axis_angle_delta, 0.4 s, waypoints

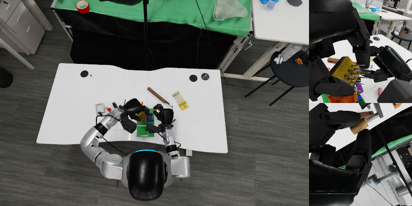R 327 -40 111, 62 49 -61, 71 -1 71, 13, tips 5 76 131, 4 97 126, -42 45 65. L 261 28 190, -15 -35 -92, -44 86 -26, 33, tips 13 -64 127, 12 -104 132, -36 -43 61. Camera -3 -33 1091, 36 0 -93, -2 -100 0

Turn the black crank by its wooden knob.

right position: 0.0 0.1 0.0; rotation: -0.56 0.74 0.36 0.2; gripper: 0.0; index: 0.0 0.0 0.0
left position: -0.2 1.0 -1.2; rotation: 0.55 -0.51 -0.66 26.6; gripper: 0.0; thumb: 0.0 0.1 0.0; index: 0.0 -0.1 0.0; middle: 0.0 0.0 0.0
